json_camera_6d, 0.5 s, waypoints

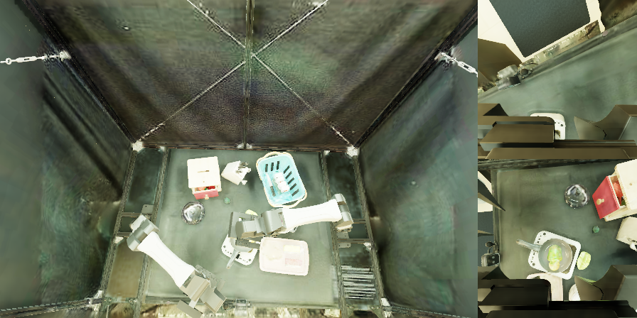R 56 312 1043, -40 35 85, 12 -90 42, 74. L -106 467 1014, 2 45 89, -88 -41 23, 74. Camera 1235, 0 -43 -90
{"right": {"position": [0.056, 0.312, 1.043], "rotation": [-0.910, -0.268, -0.317, 0.117, -0.898, 0.424], "gripper": 0.074}, "left": {"position": [-0.106, 0.467, 1.014], "rotation": [-0.467, 0.795, -0.388, -0.884, -0.407, 0.229], "gripper": 0.074}}

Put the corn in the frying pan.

{"done": true}
